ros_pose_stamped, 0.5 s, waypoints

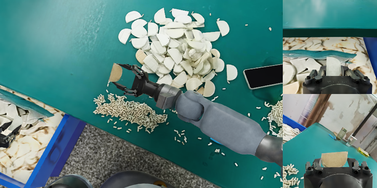R 412 323 134, 7 97 -23, 85 6 53, 66. L 101 631 -40, 74 3 -67, 3 -100 0, 38. Camera 93 75 1179, 26 12 -96, 42 -91 0
right_pose: {position: {x: 0.4124, y: 0.3225, z: 0.1337}, orientation: {x: -0.400, y: -0.675, z: -0.556, w: 0.275}}
right_gripper: {position: 0.0660}
left_pose: {position: {x: 0.1014, y: 0.6306, z: -0.0400}, orientation: {x: -0.915, y: -0.014, z: -0.404, w: 0.008}}
left_gripper: {position: 0.0376}

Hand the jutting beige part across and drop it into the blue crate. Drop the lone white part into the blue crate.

right_pose: {position: {x: 0.4125, y: 0.3231, z: 0.1348}, orientation: {x: -0.399, y: -0.674, z: -0.557, w: 0.275}}
right_gripper: {position: 0.0256}
left_pose: {position: {x: 0.1044, y: 0.6308, z: -0.0383}, orientation: {x: -0.913, y: -0.012, z: -0.409, w: 0.009}}
left_gripper: {position: 0.0537}
